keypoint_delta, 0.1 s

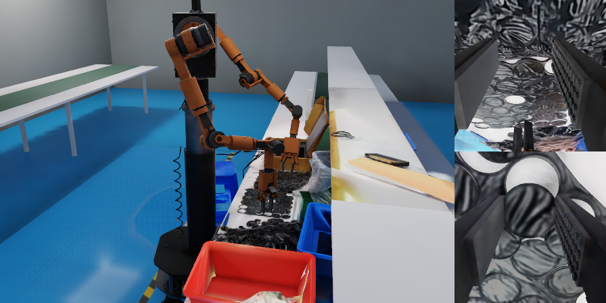R 184 887 1655, 0 100 1, -87 0 -49, 34. L 316 832 1946, -18 87 -46, 92 -1 -38, 37. Base. Camera 909, 0 34 94, 100 0 0

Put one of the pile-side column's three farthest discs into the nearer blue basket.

R498484500496500497503500501 L500500500504500498496500502
